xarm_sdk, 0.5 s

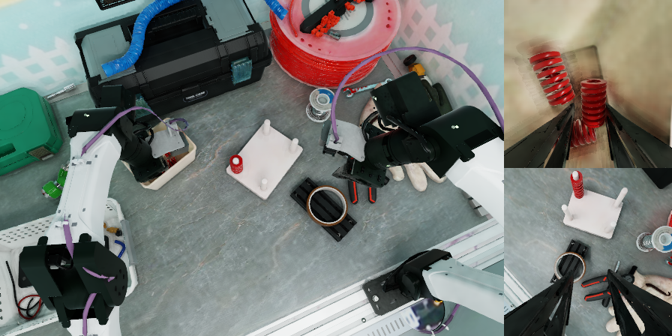R 269 -237 151, 27 32 -91, 77 -64 0, 48. L 458 110 24, -4 -21 -98, -99 -10 7, 41. Camera 142 11 753, 29 -13 -95, -39 -92 0
right.set_servo_cartesian([268.7, -236.8, 151.5, 179.9, -25.2, 50.1])
right.set_gripper_position(433)
left.set_servo_cartesian([457.6, 110.2, 23.6, 176.1, -12.0, -83.7])
left.set_gripper_position(370)

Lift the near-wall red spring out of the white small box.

right.set_servo_cartesian([268.8, -236.8, 151.5, 179.9, -25.2, 50.0])
right.set_gripper_position(440)
left.set_servo_cartesian([456.5, 110.1, 19.8, 175.1, -11.3, -83.5])
left.set_gripper_position(369)
